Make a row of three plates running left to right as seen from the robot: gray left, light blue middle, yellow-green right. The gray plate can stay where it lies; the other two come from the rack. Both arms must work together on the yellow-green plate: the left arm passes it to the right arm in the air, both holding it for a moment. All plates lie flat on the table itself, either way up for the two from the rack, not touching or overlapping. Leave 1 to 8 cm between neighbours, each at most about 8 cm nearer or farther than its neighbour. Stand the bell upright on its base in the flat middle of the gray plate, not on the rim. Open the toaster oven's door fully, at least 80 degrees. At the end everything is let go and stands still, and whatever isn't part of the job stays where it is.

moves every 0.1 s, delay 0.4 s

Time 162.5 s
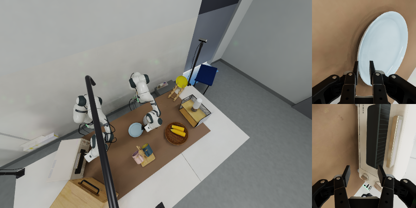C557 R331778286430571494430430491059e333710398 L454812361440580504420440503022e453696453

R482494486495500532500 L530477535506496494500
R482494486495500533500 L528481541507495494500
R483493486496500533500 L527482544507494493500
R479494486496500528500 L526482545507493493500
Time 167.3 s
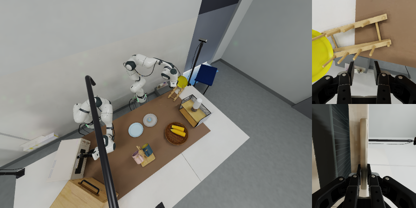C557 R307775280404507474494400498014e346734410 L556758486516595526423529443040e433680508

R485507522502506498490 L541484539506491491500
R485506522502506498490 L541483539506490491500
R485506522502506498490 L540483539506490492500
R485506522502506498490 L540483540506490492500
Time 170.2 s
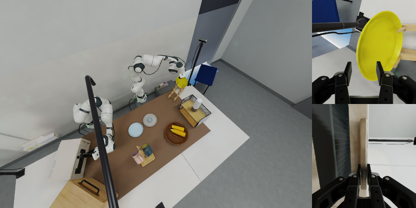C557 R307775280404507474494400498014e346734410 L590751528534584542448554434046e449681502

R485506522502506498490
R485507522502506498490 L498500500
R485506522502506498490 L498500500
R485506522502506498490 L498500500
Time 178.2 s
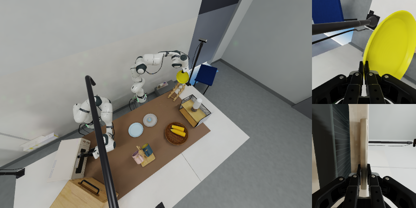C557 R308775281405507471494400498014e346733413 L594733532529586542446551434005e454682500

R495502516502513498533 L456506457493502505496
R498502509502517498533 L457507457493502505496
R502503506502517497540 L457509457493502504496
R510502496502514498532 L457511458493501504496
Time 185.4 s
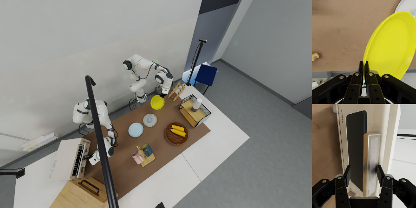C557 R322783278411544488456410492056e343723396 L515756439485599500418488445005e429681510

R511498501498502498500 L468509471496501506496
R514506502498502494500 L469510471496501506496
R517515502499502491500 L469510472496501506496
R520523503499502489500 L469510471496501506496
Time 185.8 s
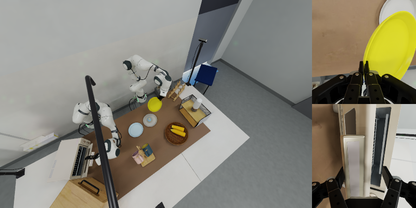C557 R326787278407535488466406492076e347732394 L508758431480598497417481447005e430680510

R521527502499501488500 L469510471496501506496
R521530501499500487494 L469511471496501506496
R521532501499500486494 L469512471496501506496
R519531501498500486492 L469514472496501506496
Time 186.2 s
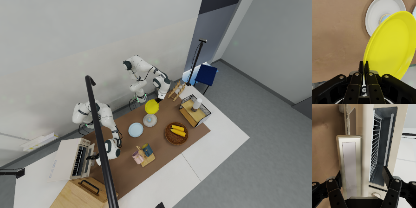C557 R328791279408539490462408492077e347733393 L501760423474596494417475450005e431680508

R517529500498501486500 L469515472496500506496
R514526501498501487500 L469516472496500506496
R512524501499501488500 L470516472496501506496
R510519502498500490500 L470516472497501506496
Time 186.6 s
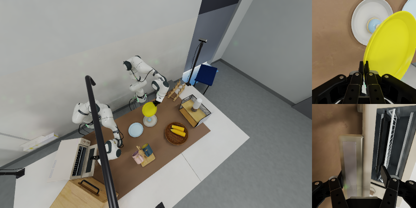C557 R332801279413548491453412491071e347734391 L493762415469595491417469454005e432680506

R509515502498500492500 L470516472496501506496
R513504503498500493500 L470516472496502506496
R516496504498500494500 L470516473496502506496
R521483504498501495500 L470516473496502506496
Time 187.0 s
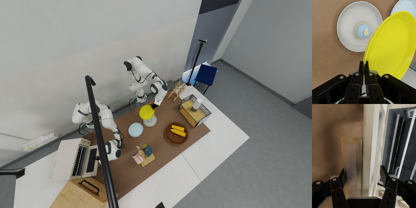C557 R334811279417555492446417490068e348734390 L486767406464593489418463456005e434680503

R527473505498501495500 L470516473495503506496
R529461506498501496500 L471516473495503506496
R528451507499501497500 L471516473495503506496
R522452506499502498500 L471515473495503506496
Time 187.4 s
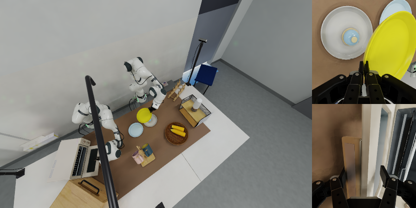C557 R335814279418557491443418490068e348734389 L479771398460591487419458458005e436680500

R517458506e493484502 L471515473495503506496
R511470505e495488502 L472515473495503505496
R507479504 L472514472495503505496
R505485505 L472514471495503506496
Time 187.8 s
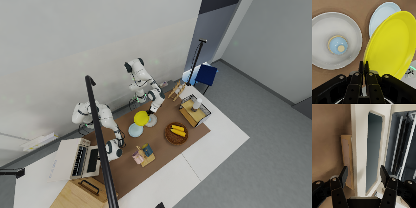C557 R342807279420560491441420491068e347732389 L472776390455588484421452461005e438680495

R504487505 L473513471495503506496
R503488504 L481509478496503504496
R503488504 L483508480496503504496
R503488503 L485505482496502504496
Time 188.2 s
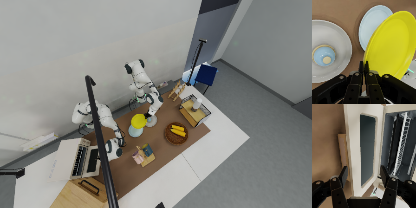C557 R344801280421561492440420492068e346730389 L464780382451585482422448465005e439680490

R502490503 L484505482496502504496
R501494503 L486504484497502503496
R500498502 L487504486497502503496
L488503487497501503496
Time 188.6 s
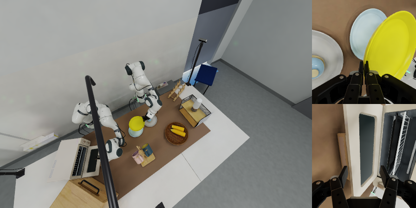C557 R345800280421560492440420492068e346730389 L459784376447583481424444468005e441681485

R499502500 L489502488497501503496
R498503500 L489502489497501502496
R498503500 L490501489497501502496
R498503500 L490501490497501502496
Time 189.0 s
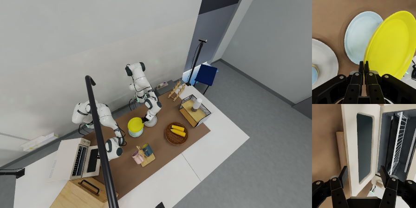C557 R345798281421560492440420492068e345729389 L456786372445581481425442470005e442682482

R499502500 L492500492497501502496
R499502500 L493499494498501502496
L495499496
L495498496
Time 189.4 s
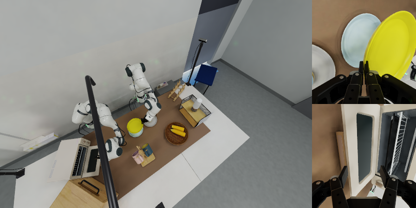C557 R345798281421560492440420492068e345729389 L454787370444580480425440471005e442682480

L495498497
L494498497
L495498498
L497499499
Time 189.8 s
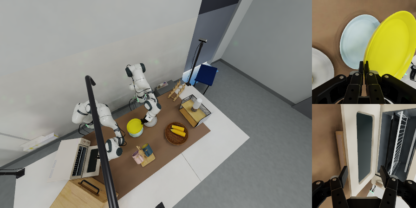C557 R345798281421560492440420492068e345729389 L454787369443580480426440471005e442682479

hold
hold
hold
hold
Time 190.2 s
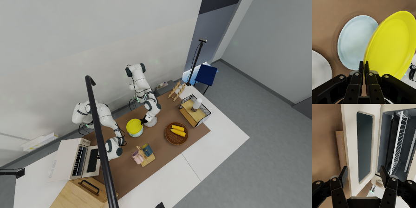C557 R345798281421560492440420491068e345729389 L452787368442579479426439472005e442682479

R504500501500498498500
R507499503501498496500
R514496509504496492500
R520494514507494488500
R525492519509493484495
R528492523510493481495
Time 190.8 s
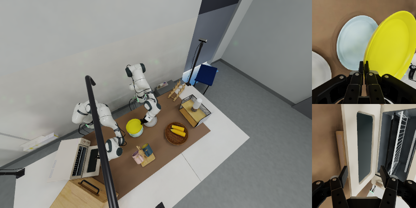C557 R346798281421560491440420491068e345728390 L452787368442579479426439472005e442682479

R530492525511493479494
R530492526512493479500
R529492526512493479500
R529493525512492479500
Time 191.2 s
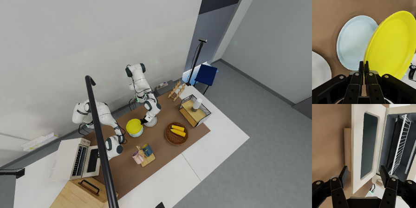C557 R350796284425566490436425483066e343724391 L452787368442579479426439472005e442682479

R529493525512492479500
R529493525512492479500
R530493525513493479500
R530493525513493479500
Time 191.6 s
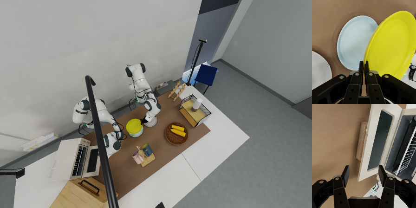C557 R360793291439579492426440469062e337714394 L452787368442579479426439472005e442682479

R531493525512493480495
R532494526512492480495e477478500
R533494526512492480494
R533493526512492480500
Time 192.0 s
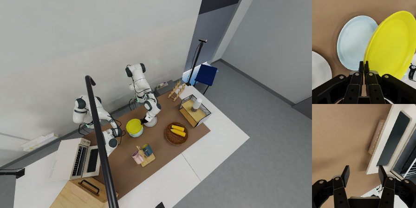C557 R367790296452588496421455458062e331708395 L452787368442579479426439472005e442682479

R532492525512493480500
R533492525512493480500
R533491525512492480500
R533491525512492480500
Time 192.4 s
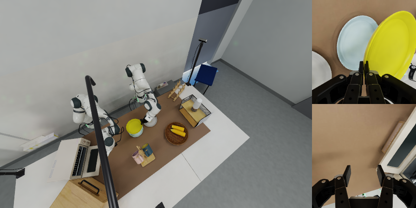C557 R375788303467594503419473447057e325702394 L452787368442579479426439472005e442682479

R533491525512492480500
R533490524512493480500
R532490522513493480495
R532490521512493480495
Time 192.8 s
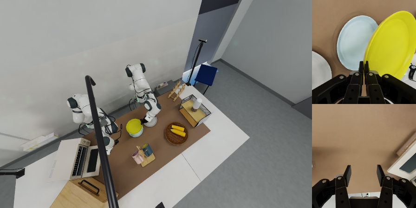C557 R384785309482598511422492439056e320698393 L452787368442579479426439472005e442682479

R532489521512493480495
R532489521512493480500
R532489521512493480500
R532489520512493481500
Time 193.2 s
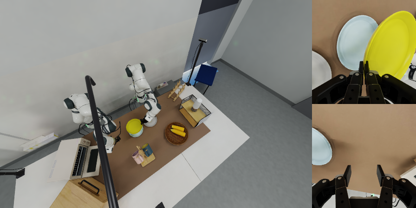C557 R392783317496598521428512432054e316695391 L452787368442579479426438472005e442682479

R532488520512493481500e500501494
R532488520512493481500
R531487521512492482500
R530487522512492483500
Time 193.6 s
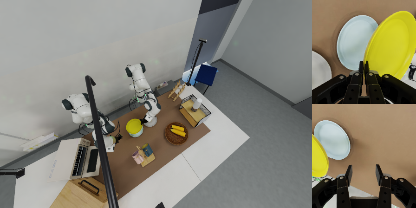C557 R401780323511594532437532429051e314694389 L452787368442579479426438472005e442682479

R528493522511493485495
R527498521509494487495
R524509521507496491495
R520517519505498494500
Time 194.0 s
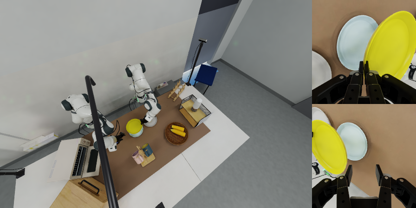C557 R410777330524587543450549429051e314694387 L452787368442579479426438472005e442682479

R516523515503499497500
R515523510502500497500
R514520507
R512515504501502497500
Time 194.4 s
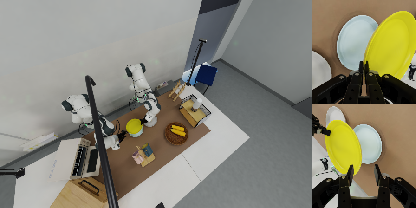C557 R416777337530580551460559430046e315695386 L452787368442579479426438472005e442682479

R511512502500502498500
R510510502500502498500e509506506
R511510502500502498500
R511511502500502498500
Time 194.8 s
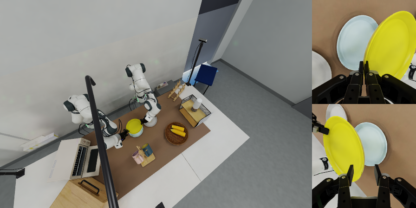C557 R419783342529579554462561430046e317696387 L452787368442579479426438472005e442682479

R510511500500502498500
R508509498500502498500
R507507497500502498500
R507505496500502497500
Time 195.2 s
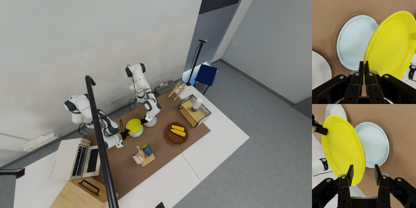C557 R420785344529579554462561431046e318697388 L452787368442579479426438472005e442682479

R507504496499502497500
R506503495499502498460
R506503496500502498460
R506503496500502498460
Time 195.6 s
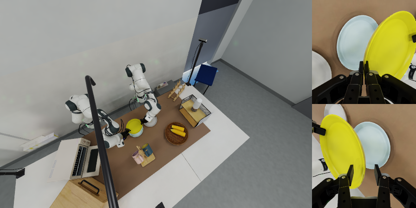C557 R420787345529579554462562431046e319697389 L452787368442579479426438472005e442682479

R506503495500502498471
R504503496500502498486
R503503496499502499492
R502503496499501500492
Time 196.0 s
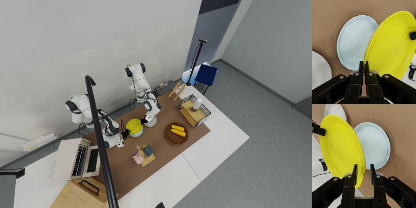C557 R421787345530579554463562431014e319697389 L452787368442579479426438472005e442682479

R502503497499501500492 L498500500
R502503497 L498500500
R502502497 L498499500
R501502497 L498499500
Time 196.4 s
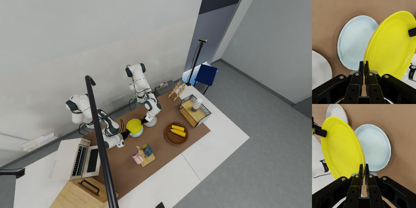C557 R422787345532578554463563432008e320698389 L453787368442579479426438472005e442682479

R501502497 L498499500
R501502498 L498499500
R501501498 L498499500
R501501498
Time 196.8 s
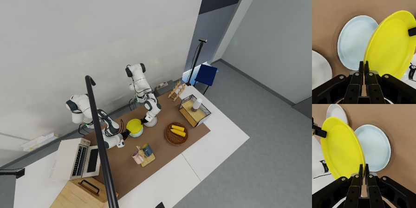C557 R422787345532578554463563432008e320698389 L453787368442579479426438472005e442682479

R501501498
R500501498
R501501498
R501501499
hold
L499499500500500500536
L499499500500500500536
L500498500500500500536
R500499502 L503498501500499500524
R498497503 L512491503500499500512
R498495503502498500493 L518486505
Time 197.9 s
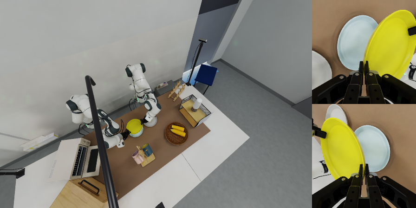C557 R422788344532578553463562431008e320698389 L452787368442579479426438473011e442682479

R491499496502494500493 L528478511500498499507
R484504489502489500493 L536472516501498499507
R478507484503485500493 L539469519501498499507
R472511478503482500493 L540470523501498499512
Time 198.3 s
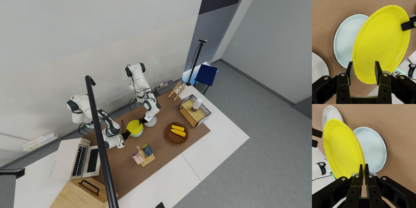C557 R422790343532579552461561431007e321699389 L451784369441578479426438474041e442682481

R469513475503480501493 L539472525502498499512
R468514474503478501493 L538474526502498499511
R468514474503477502493 L538474527502498499513
R468514474503477502493 L538474527502498499512
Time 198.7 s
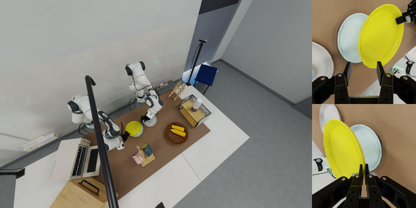C557 R418793338529579554468561428007e324701387 L458775374441578478426437475048e441681486

R468514474503477502493 L538474527502499499512
R468514473503476502493 L539474527502499499515
R467513472503476502493 L539474527501499499512
R468512472503476502493 L539475527501499498512
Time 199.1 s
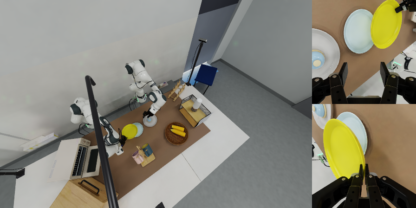C557 R410799330520579558480562424007e328707381 L466767381441578478426437474064e440680491

R467513472503477502493 L535479522501500498506
R467514472503478502493 L530484518501500498505
R469513474504480501493e507532471 L526489513501500499505
R473515478504485501493e506529476 L521496508
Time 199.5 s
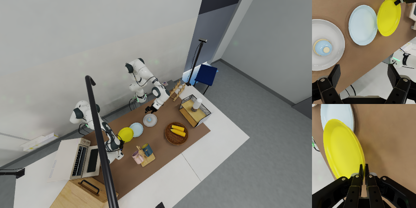C557 R402806321507579561495562422007e332714373 L474758389441578478427437473083e440680495

R476518482503488502493 L517500505
R481516489502492502493 L514503502
R486513494502494502493 L514504501
R490505496502495501493 L514504501
